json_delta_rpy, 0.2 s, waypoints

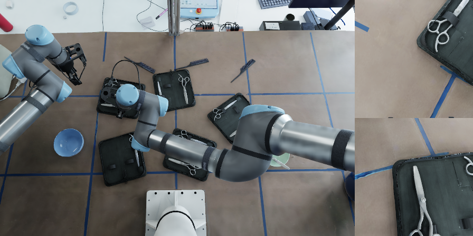R 518 250 58, 21 28 -94, 94 -34 10, 67. L 654 467 111, 0 0 -100, -90 -43 0, 72. Camera 149 1 1041, 29 -1 -96, -3 -100 1

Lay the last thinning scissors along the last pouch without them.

{"right": {"position": {"x": -0.5, "y": -23.0, "z": 0.0}, "rotation": {"roll": -2.3, "pitch": -2.1, "yaw": 7.5}}}
